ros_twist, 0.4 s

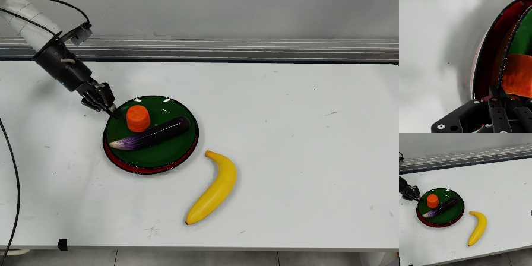R 458 265 57, 7 -69 -72, 6 -72 69, 6. Camera 102 -203 657, 54 31 -78, 50 -86 0

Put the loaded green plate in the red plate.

twist: {linear: {x: 0.000, y: 0.001, z: -0.021}, angular: {x: 0.00, y: 0.00, z: 0.00}}
gripper: {position: 0.000}
